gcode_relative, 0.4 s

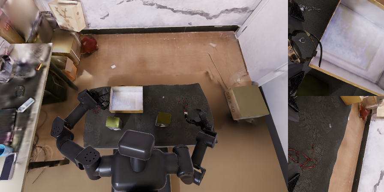R 377 -438 173, 75 33 -58, 41 -91 1, 82. L 470 304 161, 2 -26 -97, -91 -41 9, 64. Camera 62 -24 1437, 35 -2 -94, -3 -100 1

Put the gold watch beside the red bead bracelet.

T2 G91 G1 X-21.5 Y44.3 Z-15.9 A1.1 B2.1 C-2.3 S57.2
